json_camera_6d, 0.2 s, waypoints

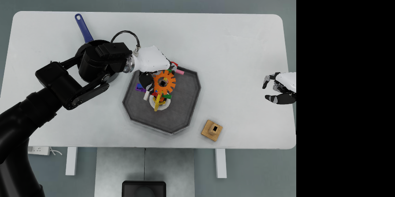R 390 -22 872, -70 28 66, -16 -96 24, 23, tips -54 116 196, -56 176 187, -64 128 153, -84 130 144, -104 131 134. L 44 -50 798, 41 66 62, 76 -63 16, 71, tips 39 107 194, 39 198 188, 56 131 159, 76 135 150, 96 137 141. Camera 993, 0 -24 -97
{"right": {"position": [0.390, -0.022, 0.872], "rotation": [-0.696, -0.064, -0.715, -0.155, -0.959, 0.237], "gripper": 0.023, "thumb": [-0.054, 0.116, 0.196], "index": [-0.056, 0.176, 0.187], "middle": [-0.064, 0.128, 0.153], "ring": [-0.084, 0.130, 0.144], "little": [-0.104, 0.131, 0.134]}, "left": {"position": [0.044, -0.050, 0.798], "rotation": [-0.498, -0.409, 0.765, 0.764, -0.625, 0.162], "gripper": 0.071, "thumb": [0.039, 0.107, 0.194], "index": [0.039, 0.198, 0.188], "middle": [0.056, 0.131, 0.159], "ring": [0.076, 0.135, 0.150], "little": [0.096, 0.137, 0.141]}}

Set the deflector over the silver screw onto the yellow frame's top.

{"right": {"position": [0.390, -0.022, 0.872], "rotation": [-0.696, -0.064, -0.715, -0.154, -0.959, 0.236], "gripper": 0.027, "thumb": [-0.054, 0.116, 0.196], "index": [-0.056, 0.175, 0.187], "middle": [-0.064, 0.128, 0.153], "ring": [-0.084, 0.130, 0.144], "little": [-0.104, 0.131, 0.134]}, "left": {"position": [0.043, -0.050, 0.800], "rotation": [-0.500, -0.409, 0.763, 0.763, -0.625, 0.165], "gripper": 0.028, "thumb": [0.039, 0.107, 0.194], "index": [0.039, 0.197, 0.188], "middle": [0.056, 0.131, 0.159], "ring": [0.076, 0.134, 0.150], "little": [0.096, 0.137, 0.141]}}
